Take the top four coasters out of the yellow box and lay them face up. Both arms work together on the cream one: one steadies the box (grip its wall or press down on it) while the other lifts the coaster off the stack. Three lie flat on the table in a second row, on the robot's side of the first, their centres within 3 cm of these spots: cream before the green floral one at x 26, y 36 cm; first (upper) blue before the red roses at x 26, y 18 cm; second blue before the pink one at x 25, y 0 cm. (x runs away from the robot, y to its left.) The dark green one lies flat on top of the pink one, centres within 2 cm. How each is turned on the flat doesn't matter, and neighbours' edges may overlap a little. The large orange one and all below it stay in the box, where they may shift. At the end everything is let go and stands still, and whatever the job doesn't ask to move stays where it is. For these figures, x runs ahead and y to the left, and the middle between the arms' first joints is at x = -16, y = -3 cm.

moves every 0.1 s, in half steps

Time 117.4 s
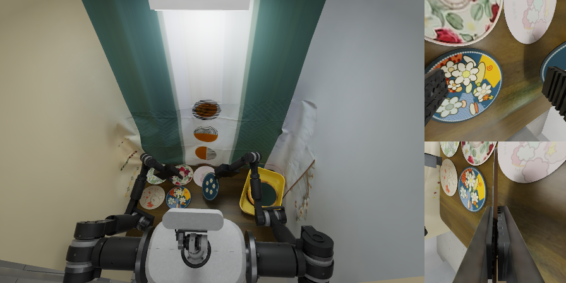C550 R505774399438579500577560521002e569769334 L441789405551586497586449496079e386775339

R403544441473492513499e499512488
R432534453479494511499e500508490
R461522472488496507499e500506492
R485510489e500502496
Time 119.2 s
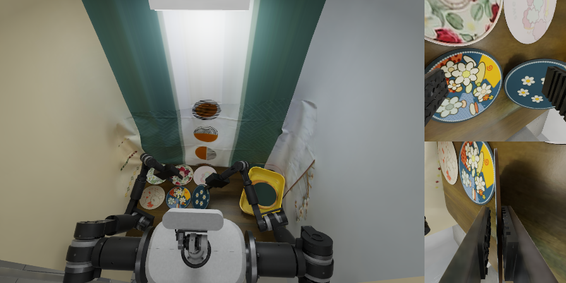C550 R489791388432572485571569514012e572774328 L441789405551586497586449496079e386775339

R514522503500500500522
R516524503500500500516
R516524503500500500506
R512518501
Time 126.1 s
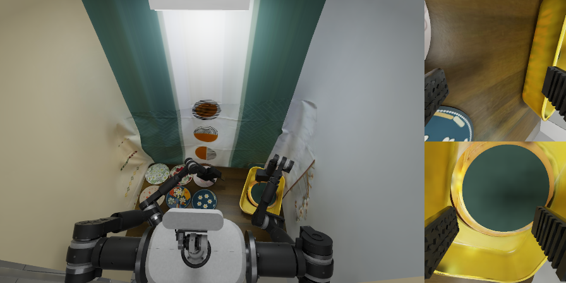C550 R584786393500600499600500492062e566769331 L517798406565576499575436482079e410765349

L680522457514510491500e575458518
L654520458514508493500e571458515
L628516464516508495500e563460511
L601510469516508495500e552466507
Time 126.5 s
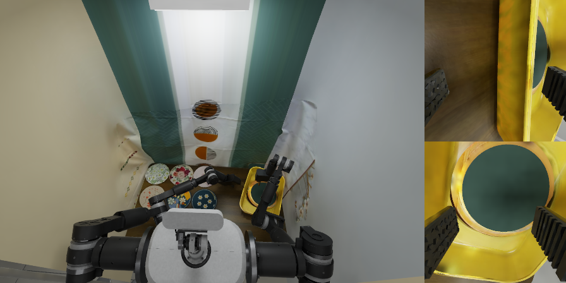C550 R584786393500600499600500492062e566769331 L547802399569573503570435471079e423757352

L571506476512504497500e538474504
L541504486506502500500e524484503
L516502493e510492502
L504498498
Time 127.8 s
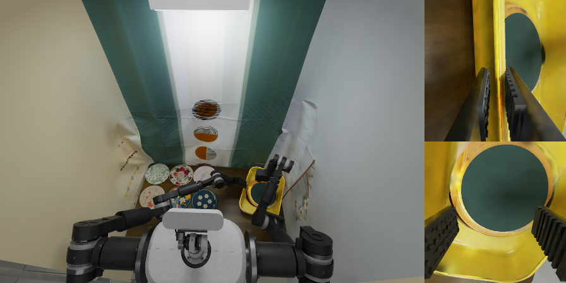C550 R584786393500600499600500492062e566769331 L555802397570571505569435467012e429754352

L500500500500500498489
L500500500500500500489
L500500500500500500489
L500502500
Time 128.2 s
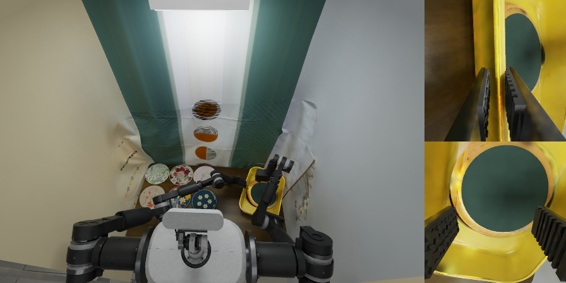C550 R584786393500600499600500492062e566769331 L555802397570571505568435467012e429754352

L500504500
L500506500
hold
hold
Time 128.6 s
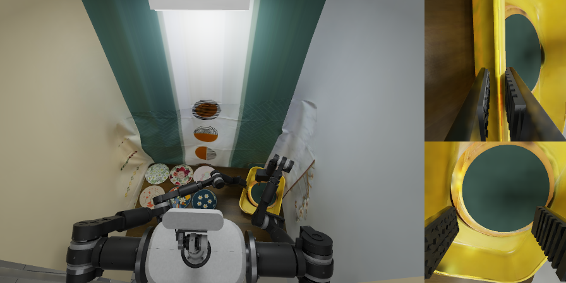C550 R584786393500600499600500492062e566770330 L556802397571571505568434467012e429755351

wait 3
R501518480498500500500e503514484
R507560432490502500500e513542441
R514600375480502501500e525570393
R518616339476500501500e531576362
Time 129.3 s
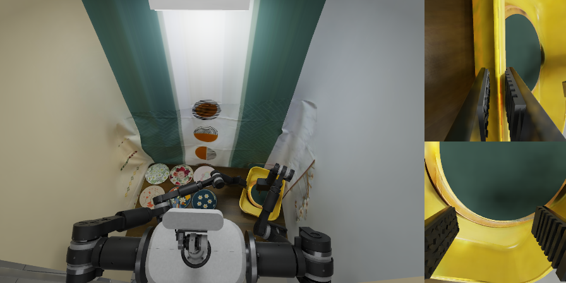C550 R585796380499600493600501492062e568776321 L556802397571571505568434467012e429755351

R518600341478500499500e529564362
R512566385484500499500e521540401
R505528448492500498500e510516455
R503508486
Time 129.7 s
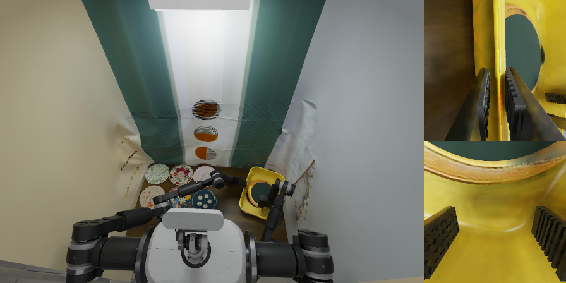C550 R587810357499598482600500492062e572785301 L556802397571571505568434467012e429755351

hold
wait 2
R498506508e500498504
R497518520e500498508
R495520522e500498508
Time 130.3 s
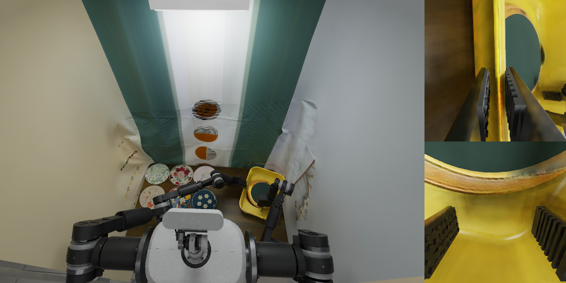C550 R587812360499598482600499492062e572785301 L556802397571571505568434467012e429755351

R497510512e500498506
hold
hold
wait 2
R502504510
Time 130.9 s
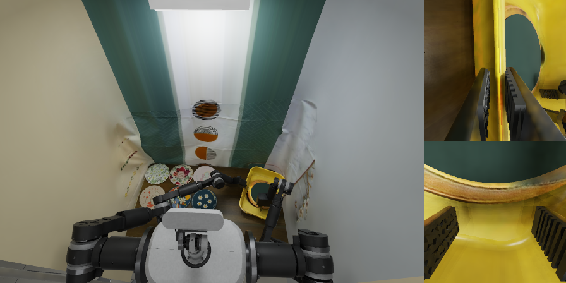C550 R587813361499598482600499492062e572785302 L556802397571571505568434467012e429755351

R505510520500502502500
R503506516
R500504510
R498506510
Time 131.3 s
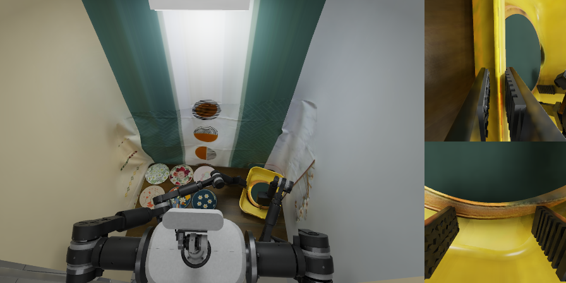C550 R587814364498598482600500491062e572784304 L556802397571571505568434467012e429755351

R497504512
R497500514
R497498522
R495500526
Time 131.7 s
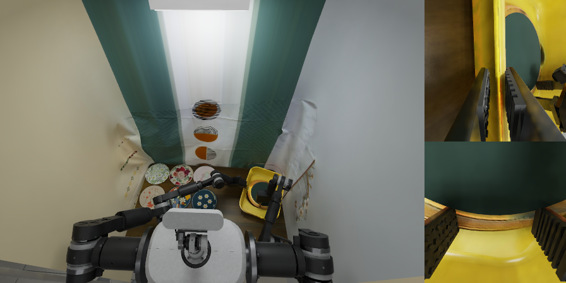C550 R587815367498598482600500491062e572783307 L556802397571571505568434467012e429755351

R497500520
R497498520e511496517
R495498524e511494519
R499500520
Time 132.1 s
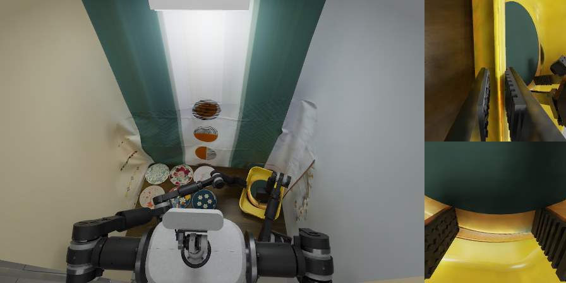C550 R586815372498598482600500491062e573782310 L556802397571571505568434467012e429755351

R497500518
R497500518
R495498520
R497500514
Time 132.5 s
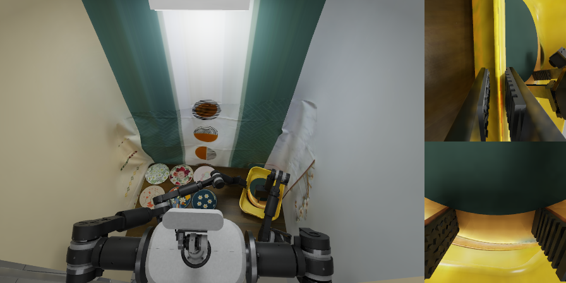C550 R586815375498598482600500491062e573781313 L556802397571571505568434467012e429755351

R499500512
R498500510
R500494504
R500492496
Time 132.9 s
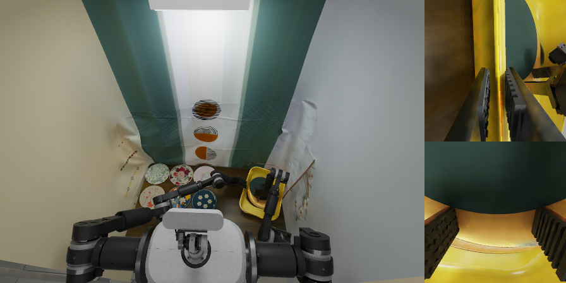C550 R585815377498598482600500490062e573781314 L556802397571571505568434467012e429755351

R500482496500498500519
R500474498500498500519
R502472500500500500507
R502476500
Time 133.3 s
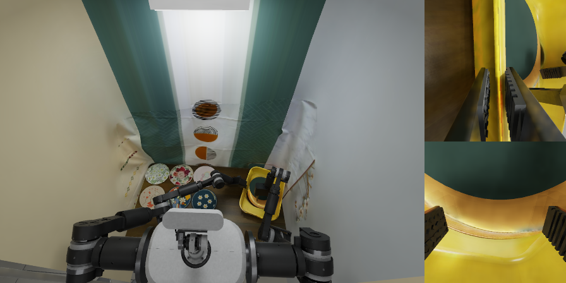C550 R585810376498598482600500491080e573780316 L556802397571571505568434467012e429755351

R502486502
R500496502
hold
hold
R504500508502498500500e498498504
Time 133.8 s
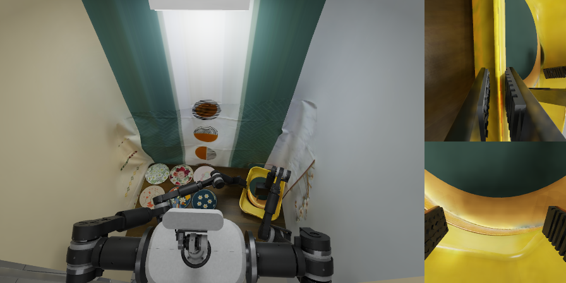C550 R585808377498598482600500492080e573779317 L556802397571571505568434467012e429755351

R516498531506494504500e493488518
R529496559510486508500e486476537
R536496580512482509500e480466551
R538496588514478509500e479460559
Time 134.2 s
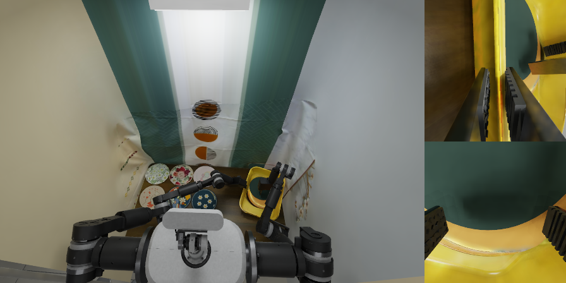C550 R593809389496599489600504504080e571775324 L556802397571571505568434467012e429755351

R534496584514474509500e479458557
R526498573514476509500e480460549
R515500557510480508500e484466539
R506500534506488504500e489478525
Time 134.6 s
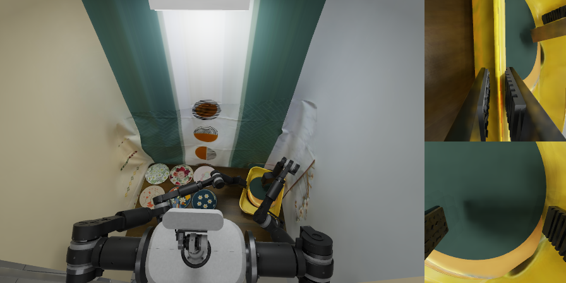C550 R598809402492600497598508520080e568768333 L556802397571571505568434467012e429755351

R501498516e494490510
hold
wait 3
R504504498
R508508498
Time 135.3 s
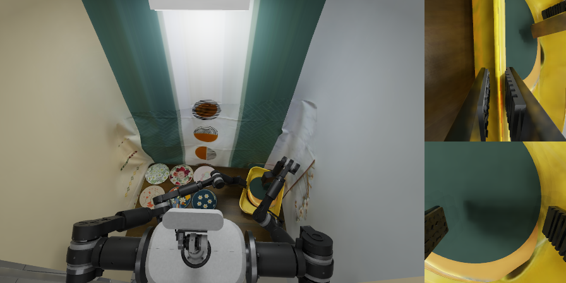C550 R598809404492600498597508522080e567767334 L556802397571571505568434467012e429755351

R508510498
R506508498
R508508498e520510493
R508506498e524512493
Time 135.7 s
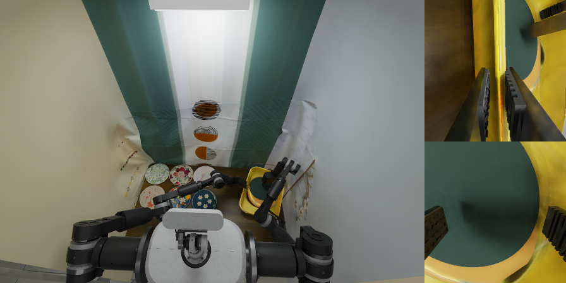C550 R599810404491600498597509522080e569768334 L556802397571571505568434467012e429755351

R510506498
R506506498
R506506498
R504506498
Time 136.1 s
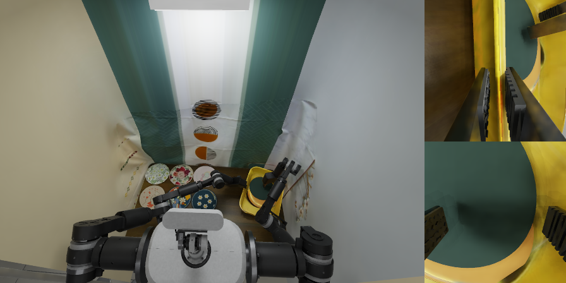C550 R600811403492600498597508522080e571768333 L556802397571571505568434467012e429755351

R502504500
R500504500
R500506500e514508493
R500506500e516508493
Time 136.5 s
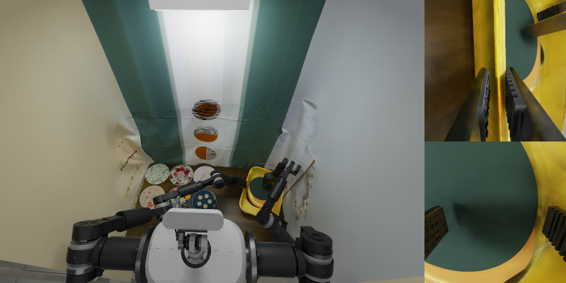C550 R600812404491600499597509522080e572769332 L556802397571571505568434467012e429755351

R504506498
R502504498
R500504500
R498504500
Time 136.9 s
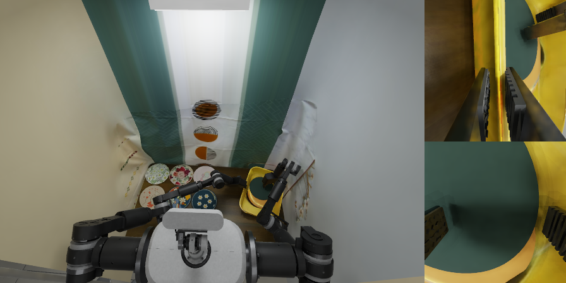C550 R601813403492600498597508522080e573770332 L556802397571571505568434467012e429755351

R496504498
R496502498
hold
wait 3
R498506498
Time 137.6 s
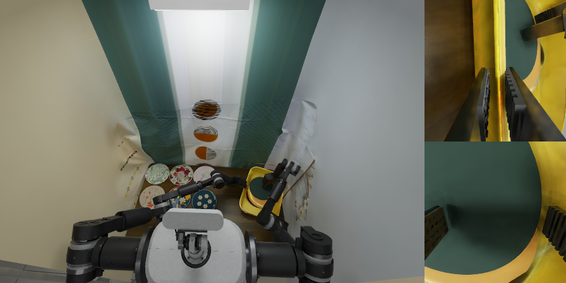C550 R600814403492600498597508522080e573770331 L556802397571571505568434467012e429755351

R498512496
R494510496
R490504496
R484500497
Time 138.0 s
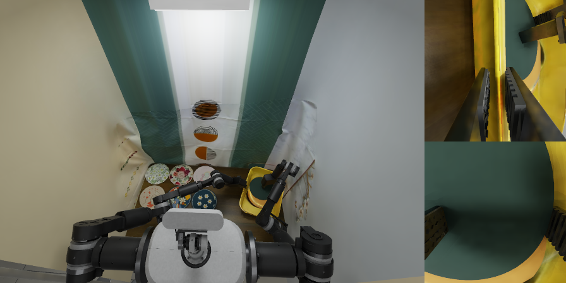C550 R599815403492600498597508522080e572771330 L556802397571571505568434467012e429755351

R482500495
R488500497500498498495e502506492
R496500498500498498495e508506496
R502500500500500500495
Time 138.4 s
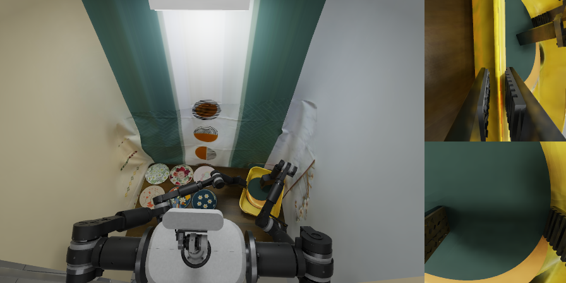C550 R597815402493600498597508523077e571771329 L556802397571571505568434467012e429755351

R500500500500500500495
R500500500500500500495
R500500500500500500495
R500500500500500500495
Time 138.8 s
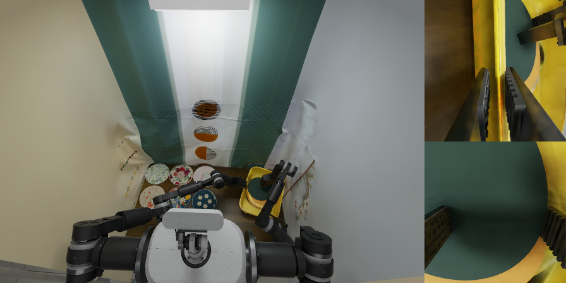C550 R597815402493600498597507522072e571772329 L556802397571571505568434467012e429755351

R500500500500500500495
R500500500500500500495
R500500500500500500495
R500500500500500500495
